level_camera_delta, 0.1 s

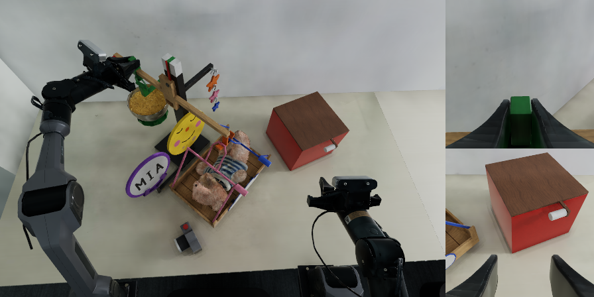R 292 617 243, 0 54 84, 100 -1 1, 40. L -245 527 567, 63 17 76, 77 0 -64, 14. Camera 895, 2 88 48, 100 -2 0

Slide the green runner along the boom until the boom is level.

R500500500500500500501 L499499500500500500526
